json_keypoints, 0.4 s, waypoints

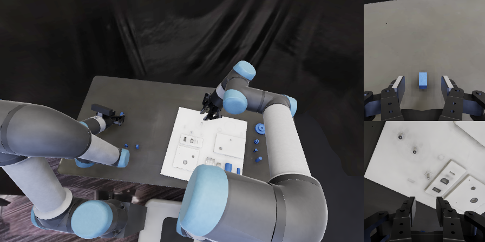R 466 -122 169, -16 37 -92, -91 -42 -1, 28. L 477 322 56, 68 -19 -71, -26 -97 1, 47. Camera 40 -42 951, 44 3 -90, 10 -100 2
{"right": {"points": [485.8, -166.2, 279.4, 488.0, -112.3, 169.6, 444.7, -132.4, 169.2]}, "left": {"points": [395.5, 344.2, 140.9, 468.2, 289.3, 55.9, 485.5, 354.1, 55.2]}}

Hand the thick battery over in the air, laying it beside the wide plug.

{"right": {"points": [411.0, -226.9, 224.6, 392.2, -184.5, 111.4, 363.6, -222.9, 111.8]}, "left": {"points": [395.4, 344.3, 140.6, 468.2, 289.2, 55.8, 485.5, 354.2, 55.1]}}
